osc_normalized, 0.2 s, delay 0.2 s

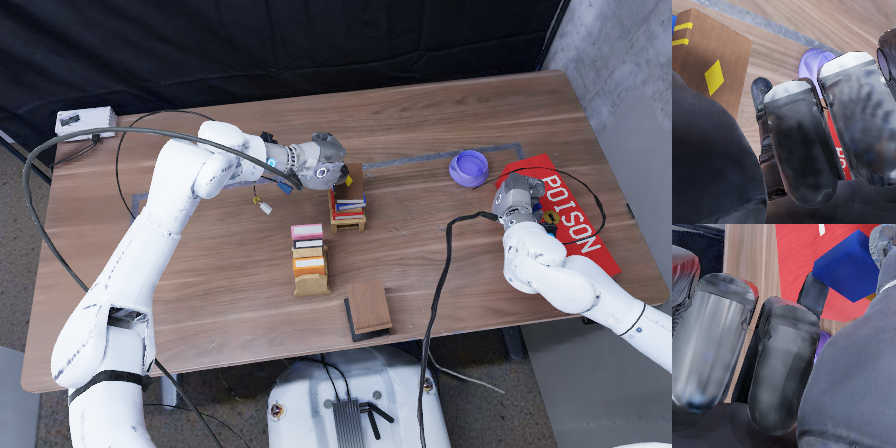R 504 -430 168, 16 -88 -46, -99 -16 -2, 29, tips -52 -146 238, -49 -185 239, -25 -147 137, -3 -149 134, 15 -155 126. L 647 17 242, 81 -14 -57, -17 -99 0, 79, tips -83 121 228, -86 216 227, -35 153 129, -16 156 127, 5 164 120. Camera 117 77 1038, 43 -8 -90, -18 -98 0

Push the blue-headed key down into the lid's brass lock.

[-0.010, -0.109, 0.028, -0.134, -0.034, 0.000, 0.66, 0.000, 0.000, 0.000, 0.000, 0.000, 0.000, 0.000, 0.000, 0.000, 0.000, 0.000, 0.000, 0.000, 0.000, 0.000, 0.000, 0.000, 0.000, 0.000, 0.000, 0.000, -0.75, 0.000, 0.000, 0.000, 0.000, 0.000, 0.000, 0.000, 0.000, 0.000, 0.000, 0.000, 0.000, 0.000, 0.000, 0.000]
